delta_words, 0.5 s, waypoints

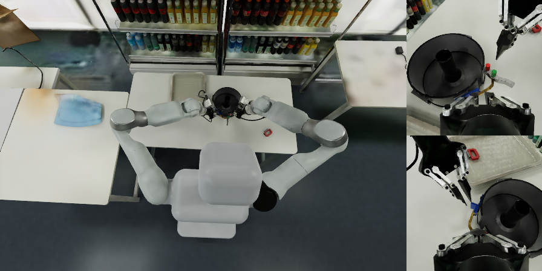R 162 1171 547, -45 86 25, 38 -7 92, 0. L 86 1196 559, 55 80 25, 33 7 -94, 14. Camera 1303, -1 95 32, 100 1 0

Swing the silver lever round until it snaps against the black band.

R left 24 down 28 near 32 tipaway 1 cw 25 tipleft 6 L left 22 down 38 near 1 tipaway 1 ccw 25 tipright 3 close 1
